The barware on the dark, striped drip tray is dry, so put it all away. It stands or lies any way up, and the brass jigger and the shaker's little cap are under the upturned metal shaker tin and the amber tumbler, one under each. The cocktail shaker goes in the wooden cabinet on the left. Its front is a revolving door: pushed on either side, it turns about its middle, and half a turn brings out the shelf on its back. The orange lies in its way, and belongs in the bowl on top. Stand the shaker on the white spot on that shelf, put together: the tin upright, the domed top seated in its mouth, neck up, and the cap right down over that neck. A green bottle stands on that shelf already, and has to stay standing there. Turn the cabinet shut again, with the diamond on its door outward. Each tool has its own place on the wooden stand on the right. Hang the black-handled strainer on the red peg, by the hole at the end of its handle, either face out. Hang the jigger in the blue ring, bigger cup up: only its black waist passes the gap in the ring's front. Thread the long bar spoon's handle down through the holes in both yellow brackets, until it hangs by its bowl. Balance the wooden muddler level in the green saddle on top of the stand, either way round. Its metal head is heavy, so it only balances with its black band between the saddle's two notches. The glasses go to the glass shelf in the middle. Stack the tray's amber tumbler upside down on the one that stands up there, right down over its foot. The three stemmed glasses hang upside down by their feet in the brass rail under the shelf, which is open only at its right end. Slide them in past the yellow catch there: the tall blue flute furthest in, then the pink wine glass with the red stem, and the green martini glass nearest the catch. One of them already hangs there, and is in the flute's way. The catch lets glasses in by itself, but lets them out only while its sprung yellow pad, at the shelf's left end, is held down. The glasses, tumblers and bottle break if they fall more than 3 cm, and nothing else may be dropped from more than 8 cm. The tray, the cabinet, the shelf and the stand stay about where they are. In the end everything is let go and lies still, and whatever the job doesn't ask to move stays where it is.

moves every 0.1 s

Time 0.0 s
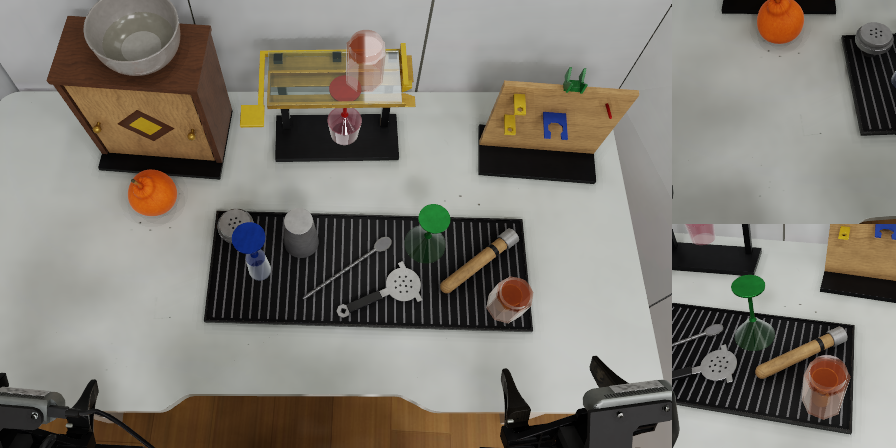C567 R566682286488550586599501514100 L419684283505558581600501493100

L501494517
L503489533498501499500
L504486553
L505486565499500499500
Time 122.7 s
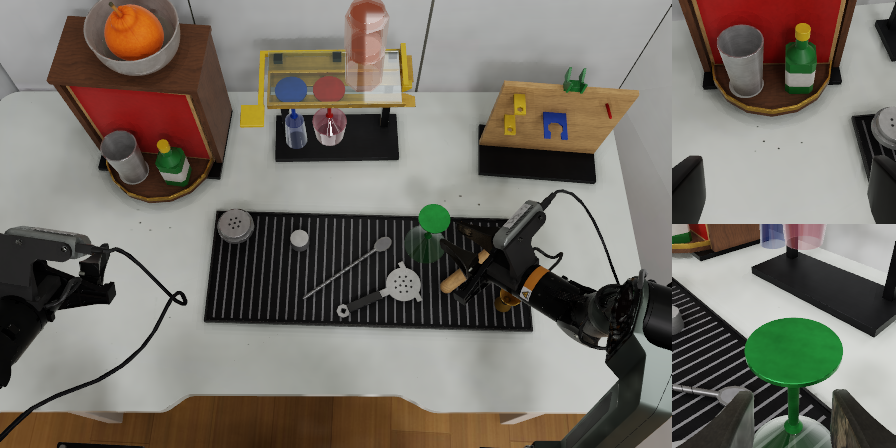C567 R548722343431535563568503573033 L420686327512557581599500486071

R488517511500499500500
R485523515
R483524517
R487519514
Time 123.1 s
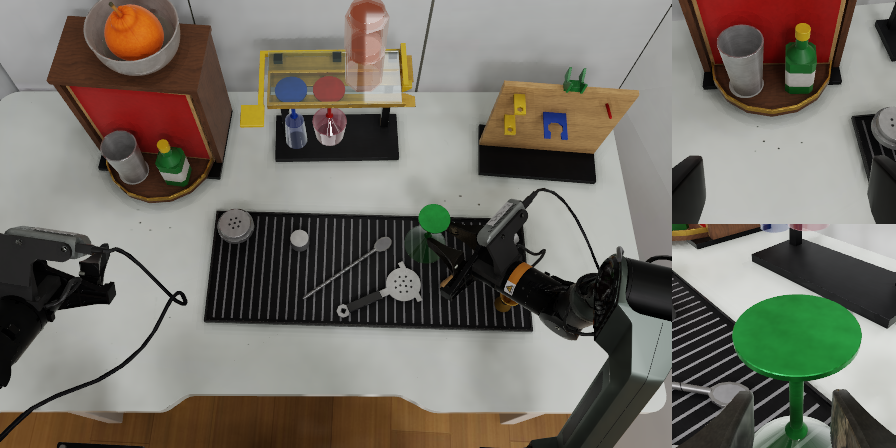C567 R544730347430536562567503574033 L420686327512557581599500486071

R490514512
R492511510
R492510509
R494506506
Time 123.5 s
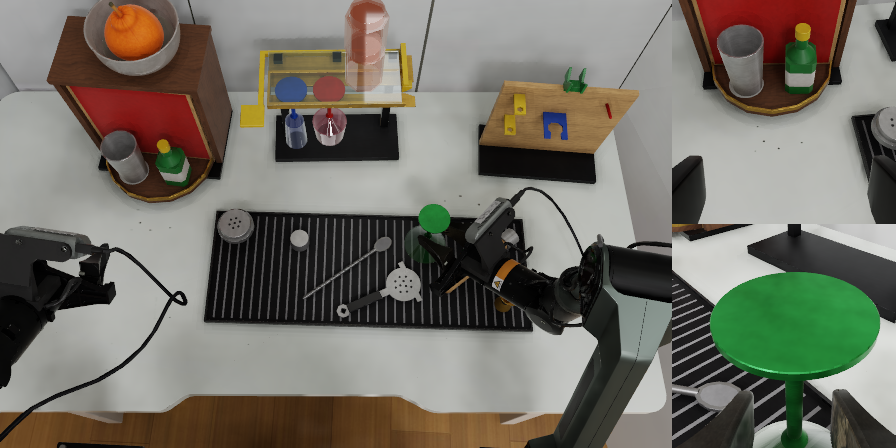C567 R541734350431536562568503574033 L420686327512557581599500486071

R497502504
R499499503
R499499502
R499499501501500500467
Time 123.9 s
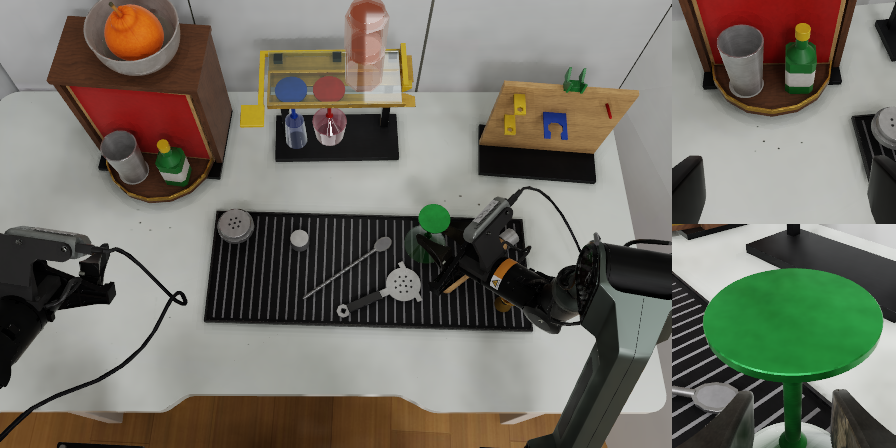C567 R541734350431536563568503574026 L420686327512557581599500486071

R498499501500500500467
R499499501500500499481
R499500501500500500494
R500500501500500500494
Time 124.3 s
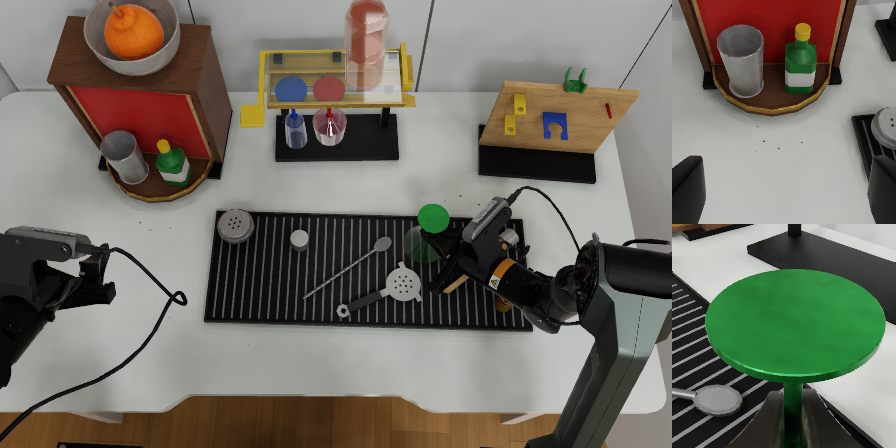C567 R540734350430535563568502574007 L420686327512557581599500486071

R500500501500500500494
R500490500
R500480499
R500470498
R499466497
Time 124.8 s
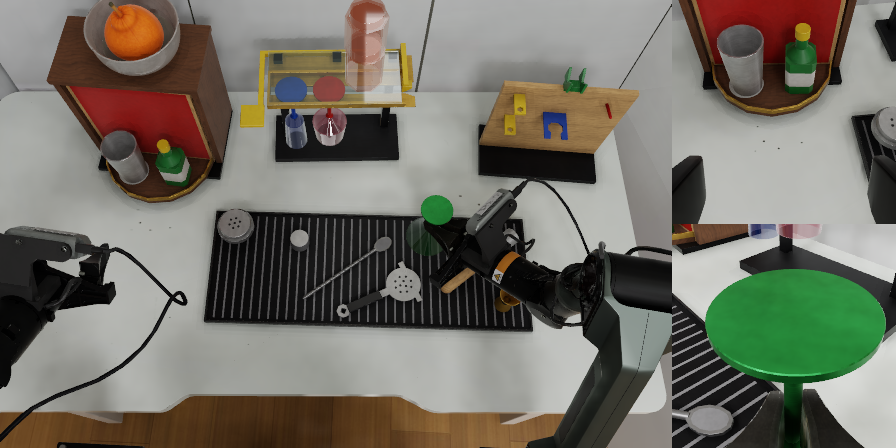C567 R541728352432535564569501573007 L420686327512557581599500486071

R497469495
R497472494
R498483494
R498492494
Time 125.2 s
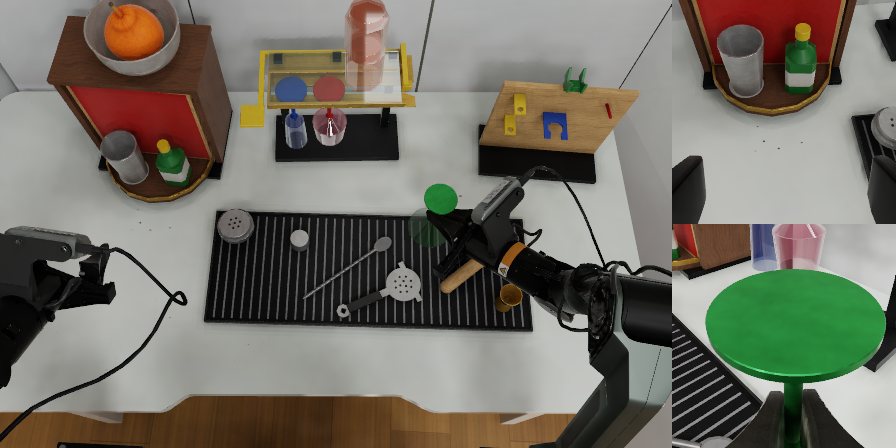C567 R541719352431534564569502573007 L420686327512557581599500486071

R498498494
R499500495
R499500495
R499499495
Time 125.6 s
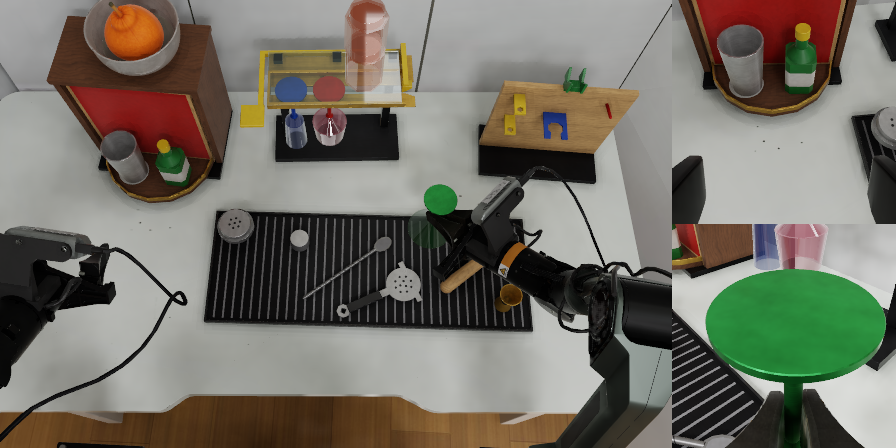C567 R541719351431535563568502573007 L420686327512557581599500486071

R499499496
R500500498
hold
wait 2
R506497518503506497494
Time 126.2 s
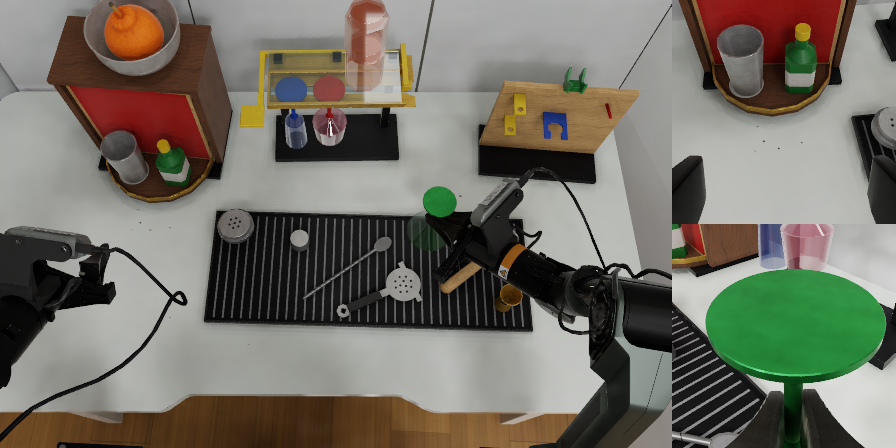C567 R541719351431535563568502573007 L420686327512557581599500486071

R511495535506511496494
R517490552509517494494
R521486562510521494494
R522486563509524495494
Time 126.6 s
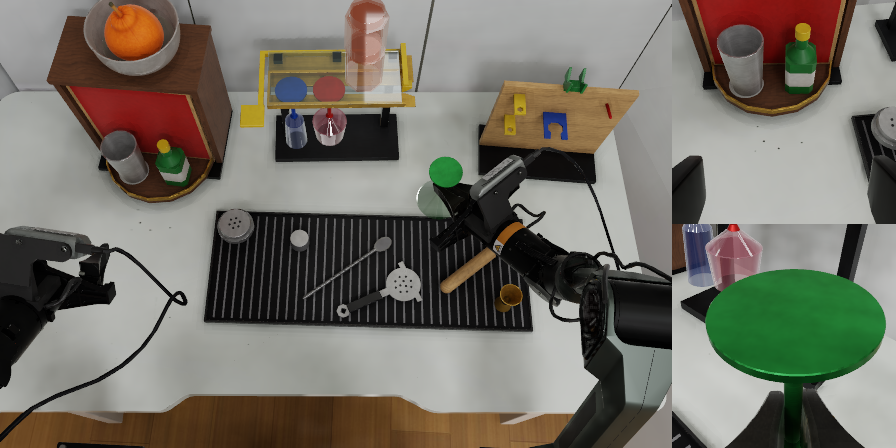C567 R545716365445533576579492561007 L420686327512557581599500486071

R522487562507525496494
R520487558505526498494
R518487555504526500494
R513489549501526503494
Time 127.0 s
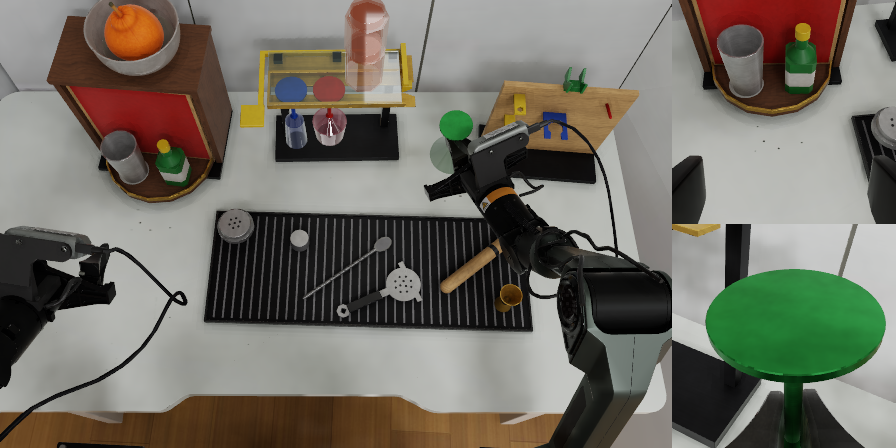C567 R550712384468530590592487537007 L420686327512557581599500486071

R509490544499525505494
R500494536496523509494
R493498531494521511494
R485502521494515510494
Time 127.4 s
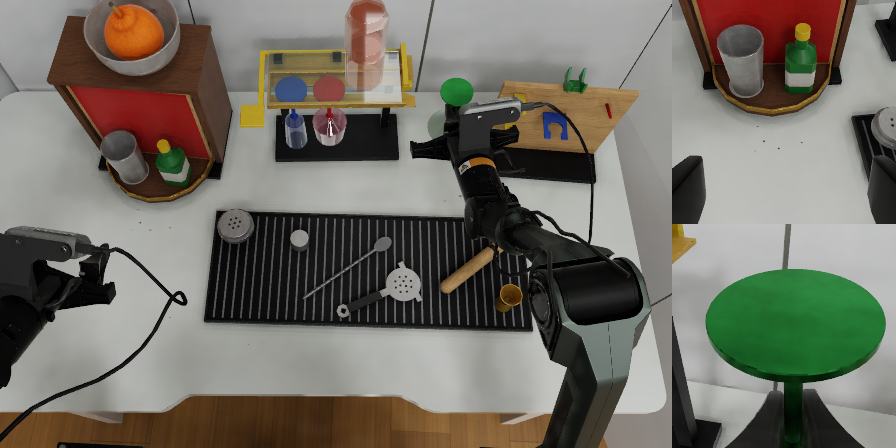C567 R549710395489532594599496513007 L420686327512557581599500486071

R481504513495510507494
R478505507497505504494
R477505504
R484503503
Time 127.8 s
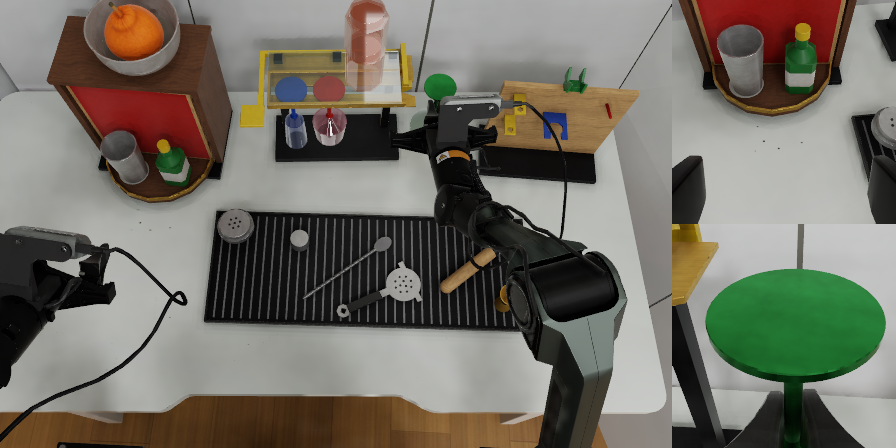C567 R542711396493535593600502507007 L420686327512557581599500486071

R491502503
R497499504
R499499504
R499499504
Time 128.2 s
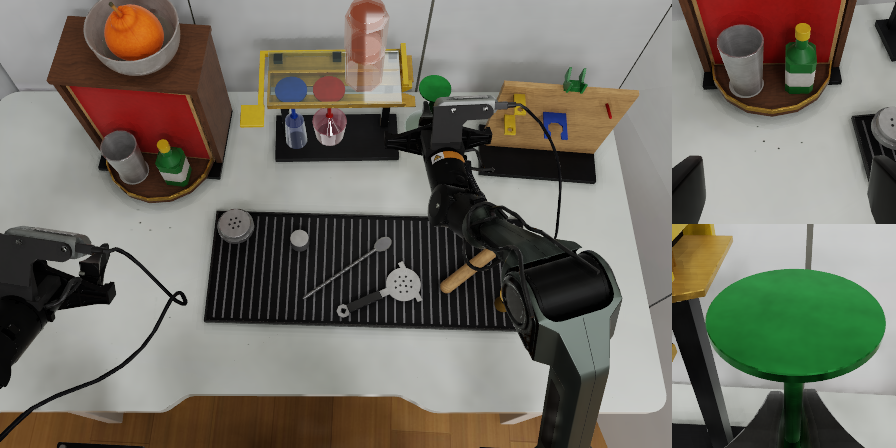C567 R541712396493535593600502507007 L420686327512557581599500486071

R499498504
R499499503
R499499502
hold
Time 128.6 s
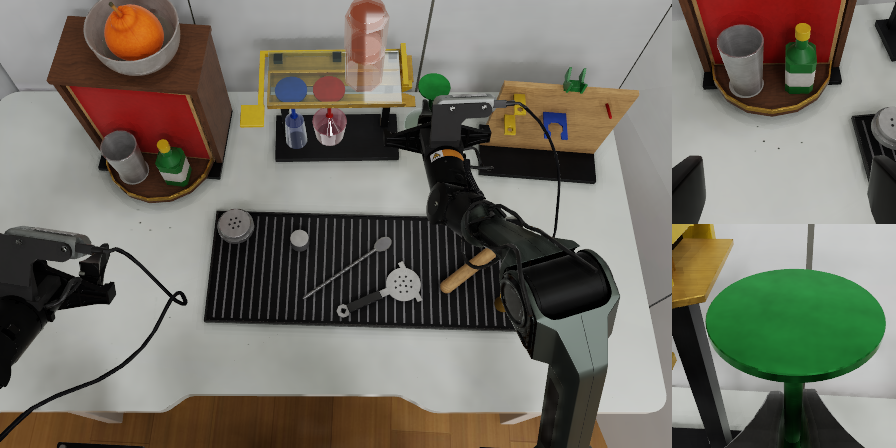C567 R540712397493535593600501507007 L420686327512557581599500486071

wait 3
R498499500
R495499500
R493499500
R493499500
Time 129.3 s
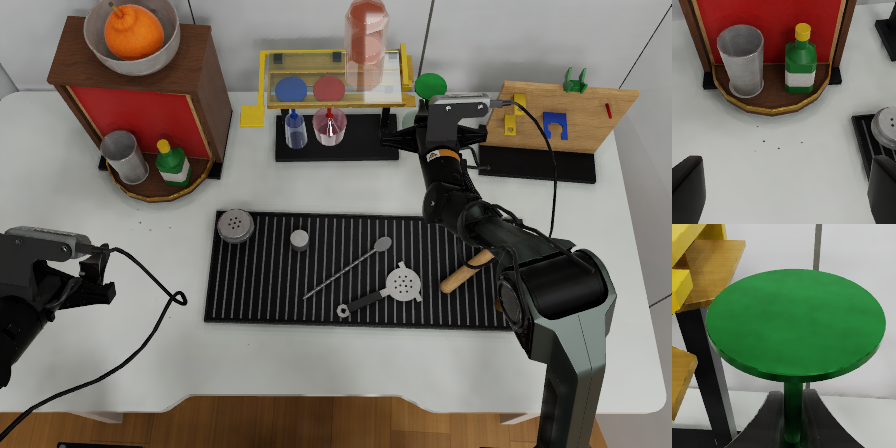C567 R539711397493535593600501507007 L420686327512557581599500486071

R493500500
R493500500
R493499500
R493499500
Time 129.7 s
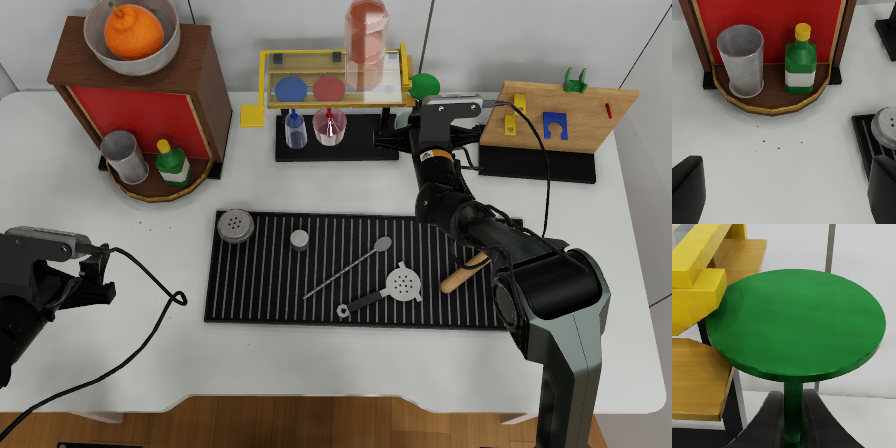C567 R536712397493535593600501507007 L420686327512557581599500486071

R495499500
R497499500
R498498500
R498498500
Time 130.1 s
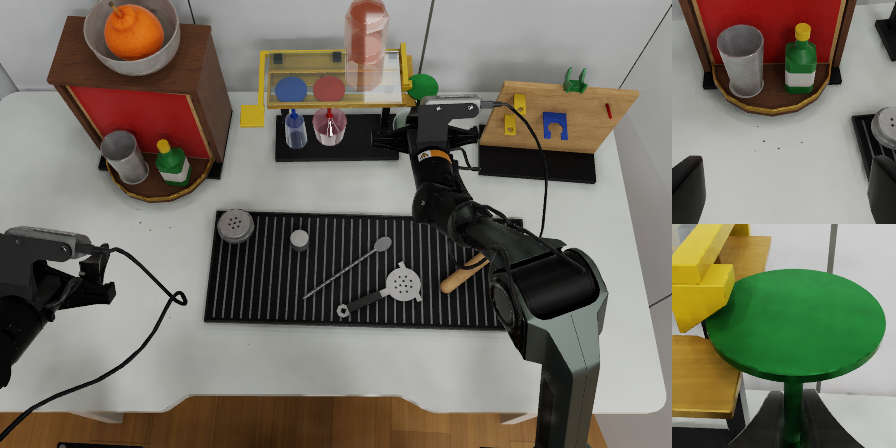C567 R536712397494535593600502506007 L420686327512557581599500486071

R498498500
R498498500
R498498500
R499498500
R499498501
hold
R491499500
R483499500
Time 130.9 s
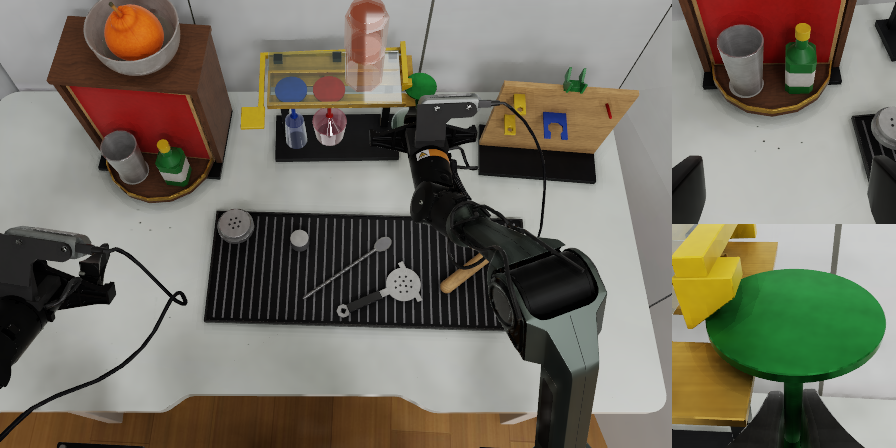C567 R534711397494535594600501506007 L420686327512557581599500486071

R476500499
R474500499
R478500500
R483500501
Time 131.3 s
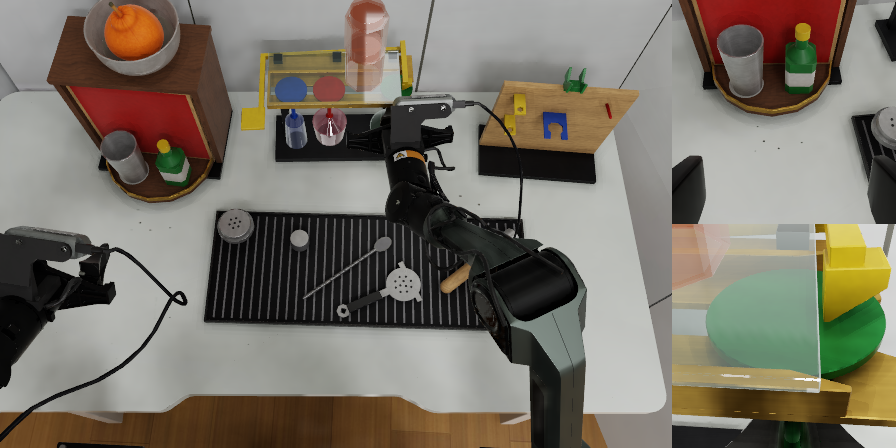C567 R525712397492535593600501508007 L420686327512557581599500486071

R488499501
R491499501
R495499501
R496500501
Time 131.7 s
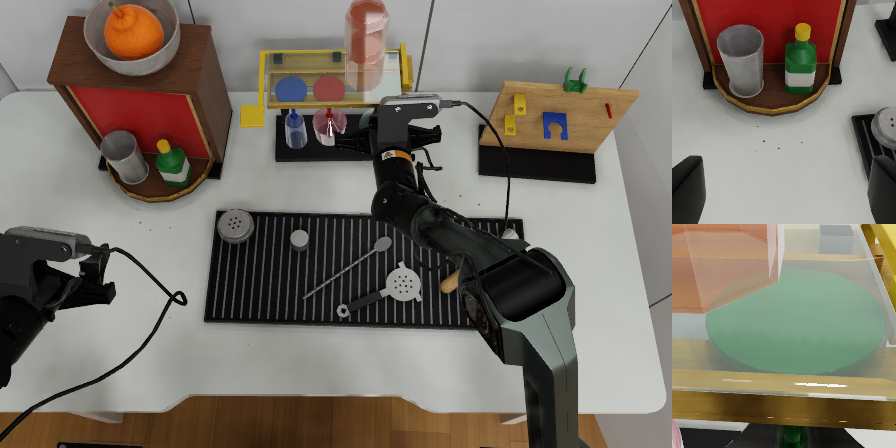C567 R521711397492534594600501508007 L420686327512557581599500486071

R496501501
R495503500
R494503500
R495503500
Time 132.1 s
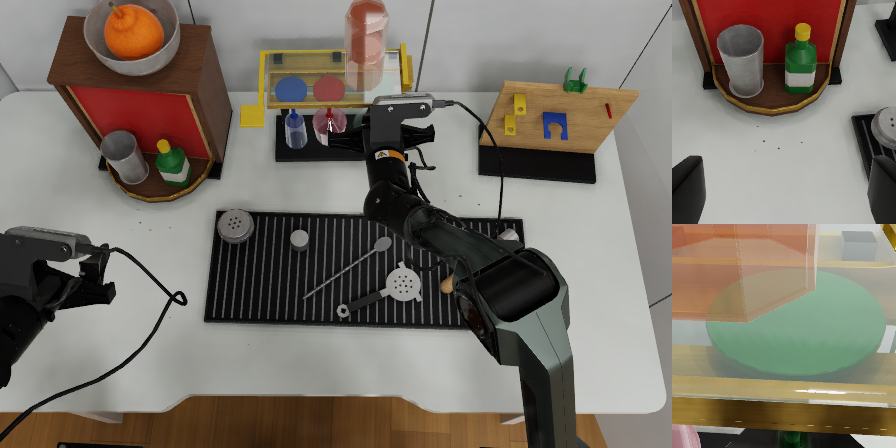C567 R518711397493534594600501508007 L420686327512557581599500486071

R498504500
R502504500
R503503501
R503503501
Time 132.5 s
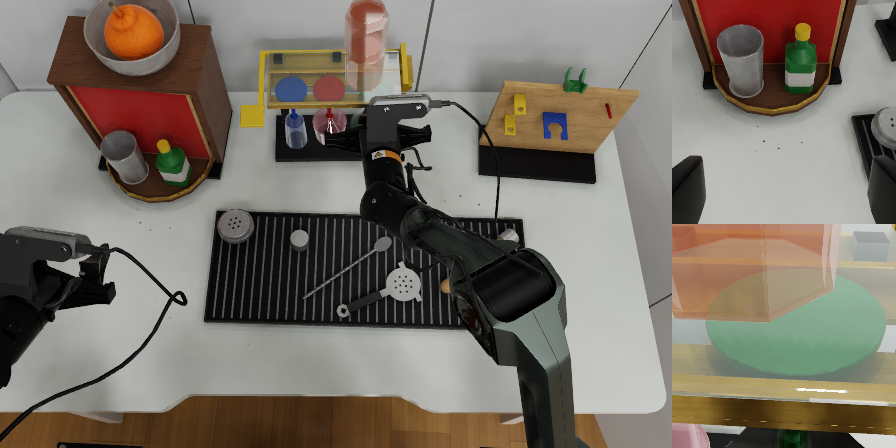C567 R517711397493534594600501508007 L420686327512557581599500486071

R504504501
R503503500
R503503500
R503502500
R502502500
R502502500
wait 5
R500501500500500500522
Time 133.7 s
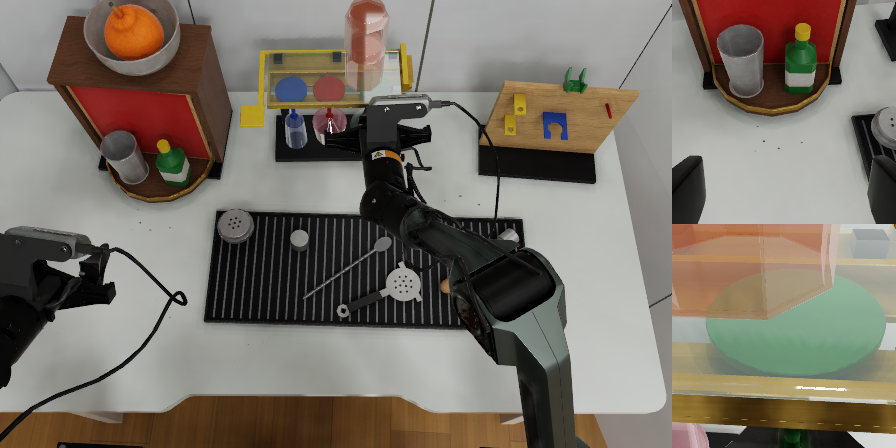C567 R517711397493534594600501507009 L420686327512557581599500486071

R500501500500500500522
R500501500500500500516
hold
hold
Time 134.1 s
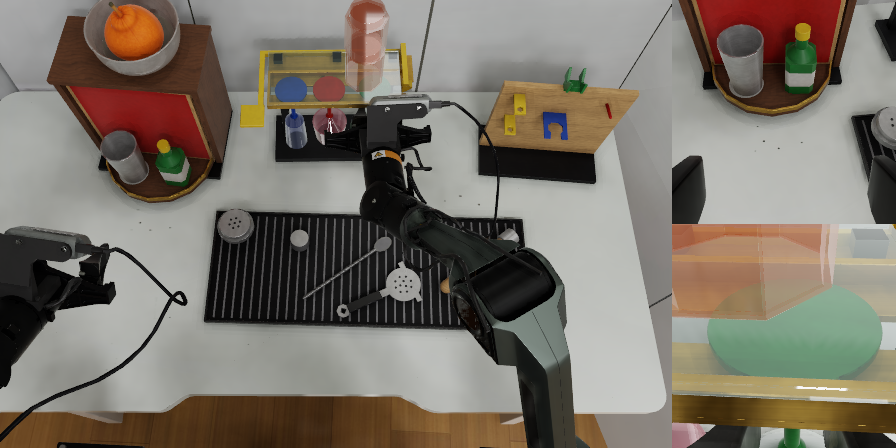C567 R517711397493534594600501507028 L420686327512557581599500486071

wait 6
R501496486
R501492472
R501486461
R497478458502499501500
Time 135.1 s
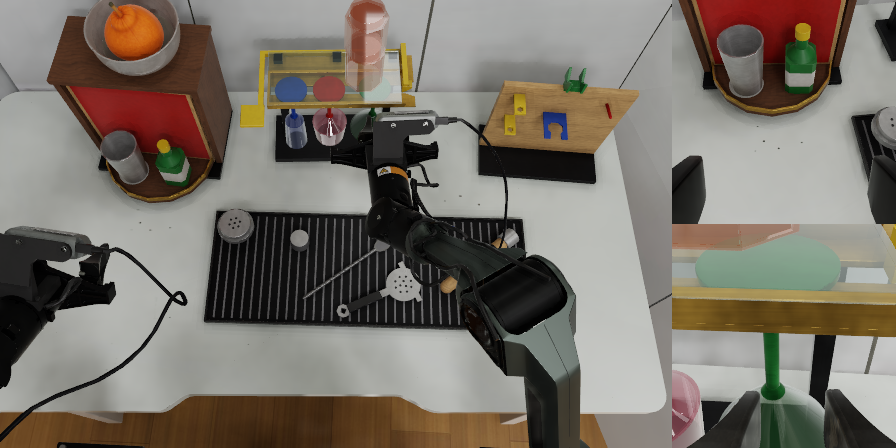C567 R520712388494536593600500506027 L420686327512557581599500486071

R479486459501491500540
R464499460499485500540
R450512460497479499540
R442518460495476499521
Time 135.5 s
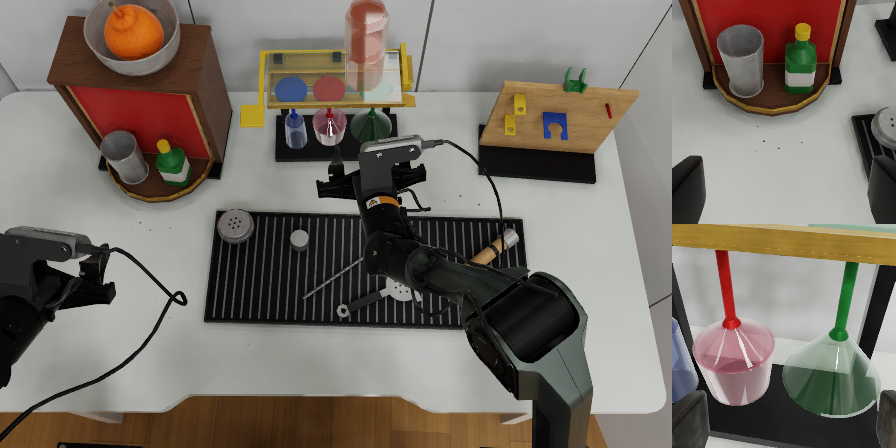C567 R511713376481538590598499521077 L420686327512557581599500486071

R438520459495474499509
R437522458494474498500
R438524457494474498500
R439527457494474497500
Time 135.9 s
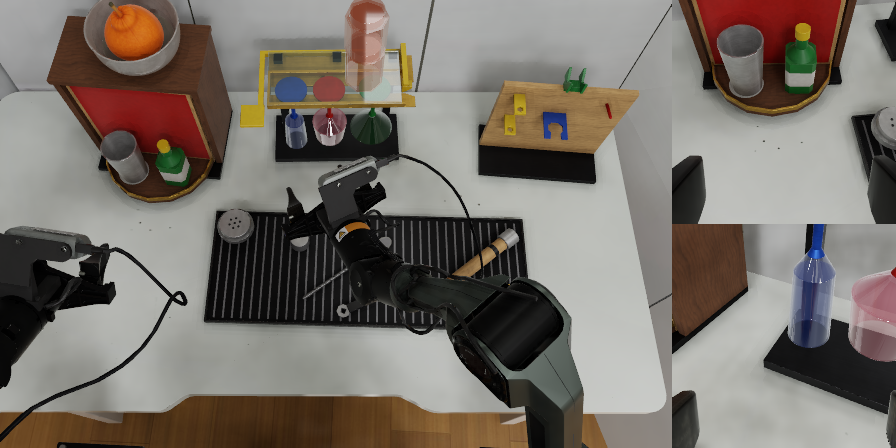C567 R492719363458543580588499547082 L420686327512557581599500486071

R440528456494474497500
R440529456493474497500
R446524461494477498500
R452519466495480498500
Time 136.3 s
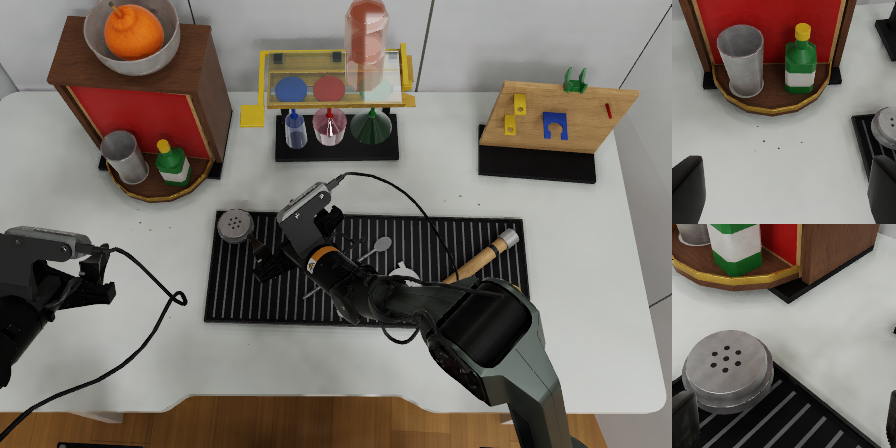C567 R476729350440550563573501569082 L420686327512557581599500486071

R469509478497488499500
R482503488499494500500
R491499495
R494498498
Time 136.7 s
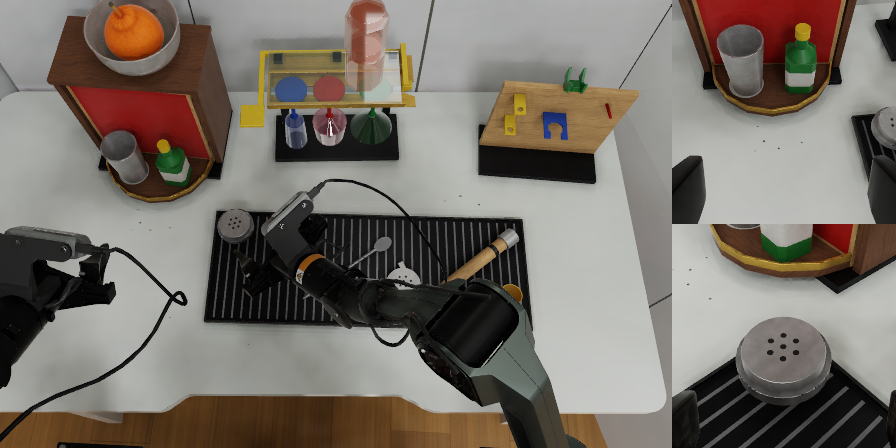C567 R471731346436552557568502573082 L420686327512557581599500486071

R494497499
R494497499
R496498499
R497499498
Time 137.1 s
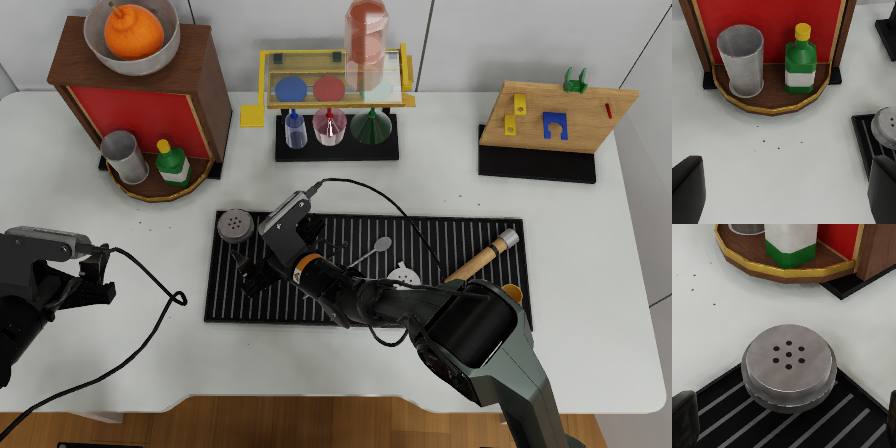C567 R470730346436551557567502574082 L420686327512557581599500486071

hold
hold
hold
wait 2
R494506508
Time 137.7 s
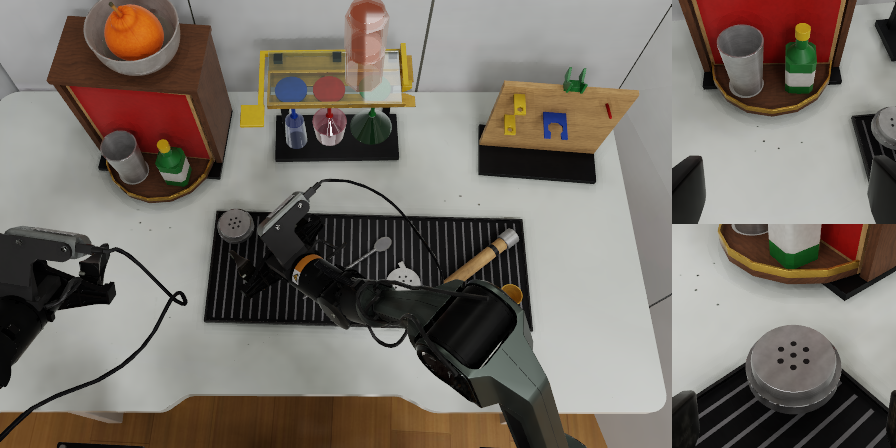C567 R469730346435551557567502574082 L420686327512557581599500486071

R487512515
R483516520
R483517521
R487514518
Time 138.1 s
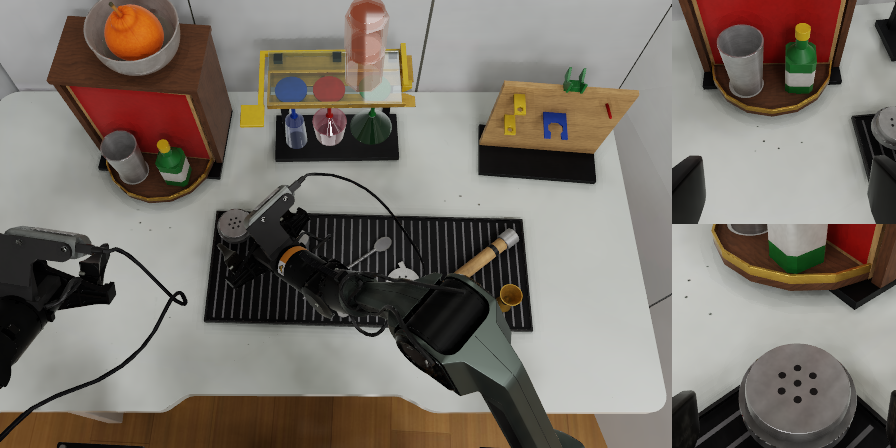C567 R463735351435551557567502574082 L420686327512557581599500486071

R491510515
R493508513
R493507512
R497505509
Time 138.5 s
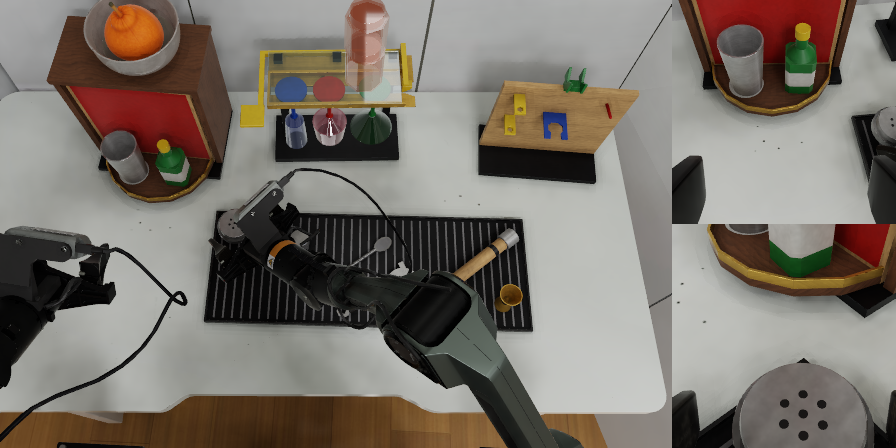C567 R459738354435551556567502575082 L420686327512557581599500486071

R501503506
R503501504
R503500503
R503500504499501500492
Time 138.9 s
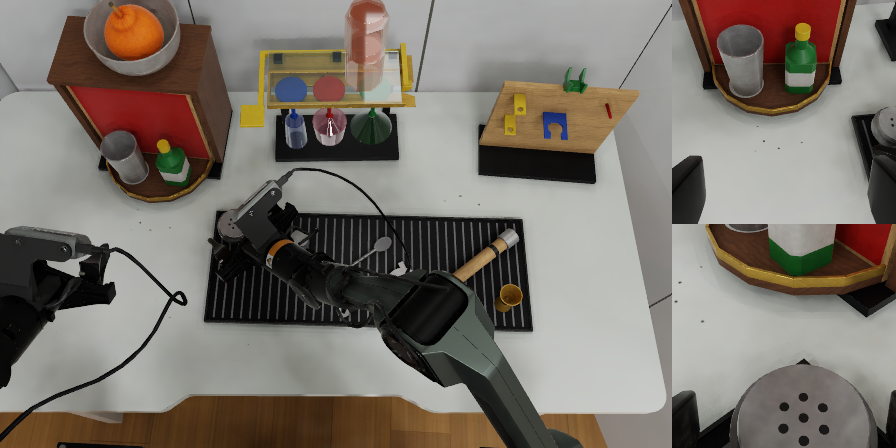C567 R459739354435551556567502575081 L420686327512557581599500486071

R503500503499501500492
R502499502500501500485
R501499501500500500485
R500499500500500500485
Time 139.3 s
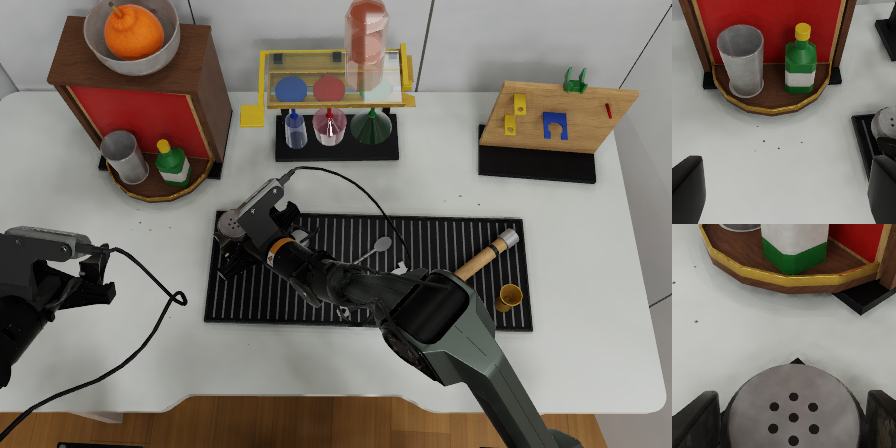C567 R459739355436552556567503574062 L420686327512557581599500486071

R500499500500500500485
R500499500500500500486
R500499500500500500492
R500499500500500500492
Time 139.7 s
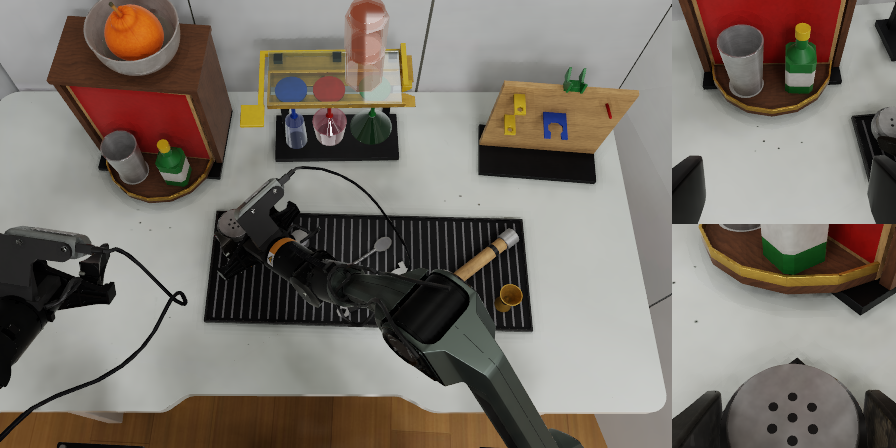C567 R460739355436552556567503574061 L420686327512557581599500486071

R500489499500500500492
R501479499
R500469498
R499460499
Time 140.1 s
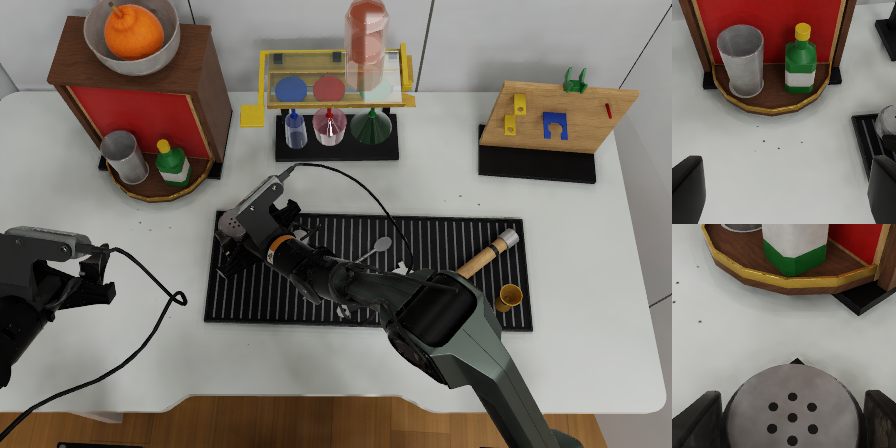C567 R460735355436554555567503574061 L420686327512557581599500486071

R498457501
R498460501
R498472501
R497481501
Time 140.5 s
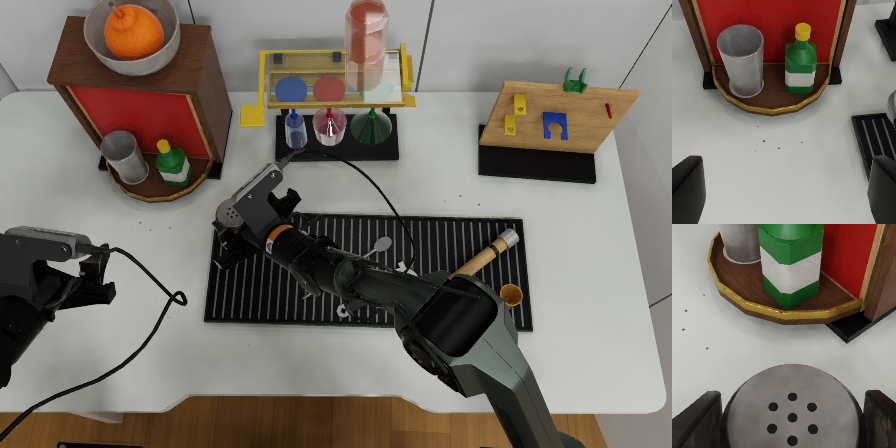C567 R461727355437554556567503574061 L420686327512557581599500486071

R496486501502500502490
R496487501502500502490
R496486501502500503490
R496487501502500503490
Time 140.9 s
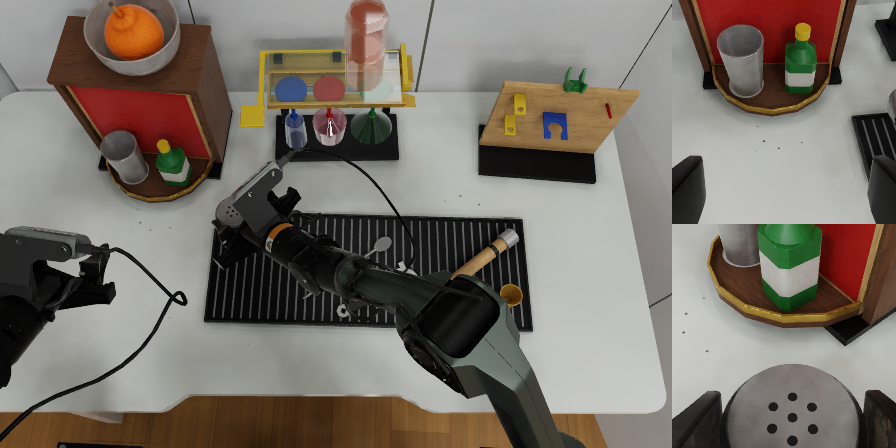C567 R461726355437554556567503574061 L420686327512557581599500486071

R496490500502500502490
R497494500
R498497499
R499498500
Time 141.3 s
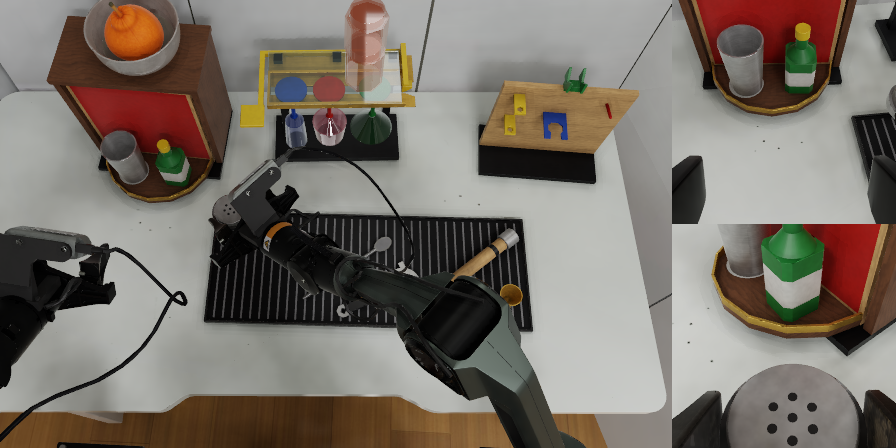C567 R460724355436552556567503574061 L420686327512557581599500486071

hold
hold
hold
hold
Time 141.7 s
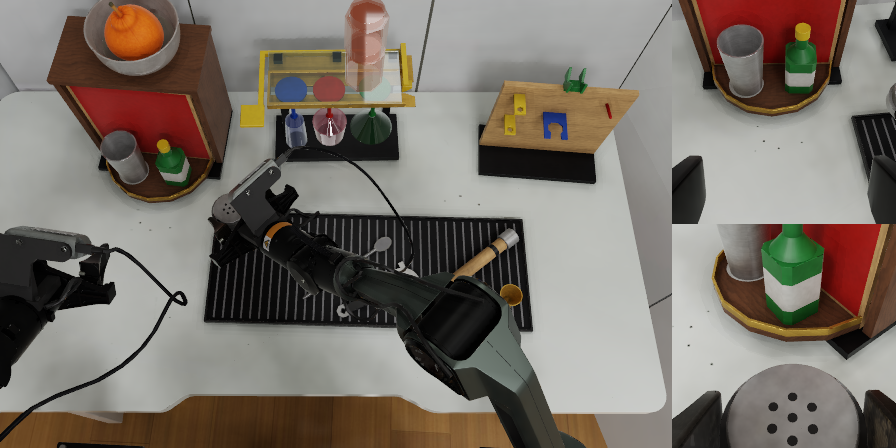C567 R460724355436552557567502574061 L420686327512557581599500486071

R505500497497503505490 L505497507501497495475
R511499495495506510490 L509493515503495490475
R517497492492510516490 L514488522506492484487
R520497491490511518490 L517486526507490481500
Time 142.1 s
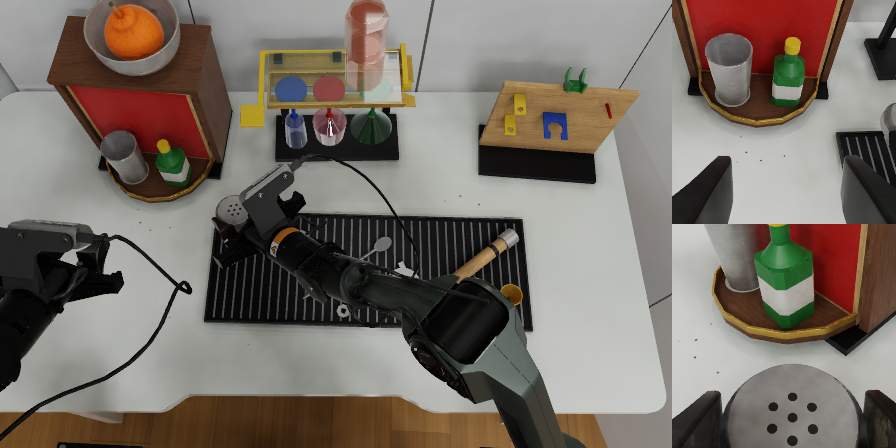C567 R463722353435547559572514568061 L423685330514554583599490490047

R522495490490512520490 L520483527508489478500
R523493491490511521490 L521482526508489477500
R521490493490511521490 L522482525507490478500
R518488496490511521490 L523482523507490477500
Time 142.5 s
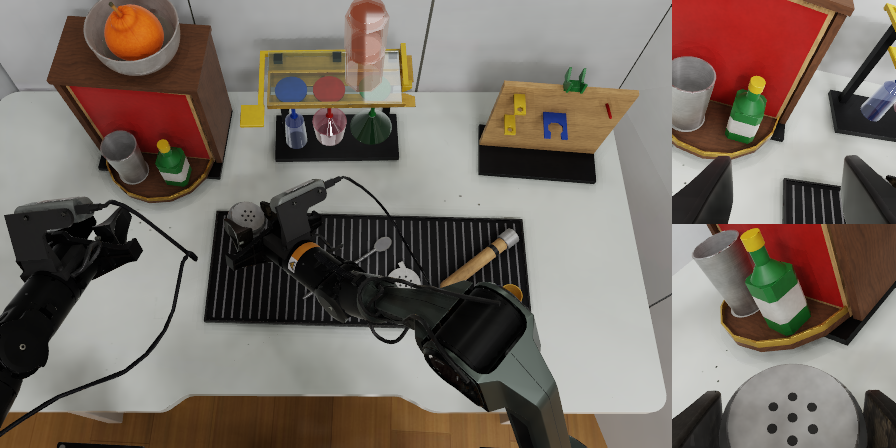C567 R468719350433539563574537556061 L430682337517545588594467498047

R513484500490510521490 L525482521506491476500
R511481504490510521490 L525483520506491476500
R510479507489510522490 L526484518505491476500
R509478509489510522490 L526484516506491476500
